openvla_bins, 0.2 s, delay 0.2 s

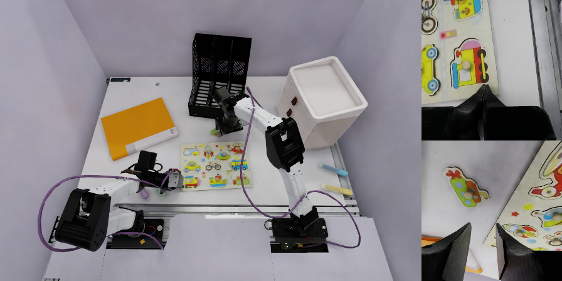R 42 -41 1065, -4 34 94, 30 90 -31, 31. L -117 186 974, 86 23 46, -4 92 -38, 0. Camera 957, -2 -50 -86

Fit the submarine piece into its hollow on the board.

127 130 133 130 128 129 94 128 128 128 128 128 128 0
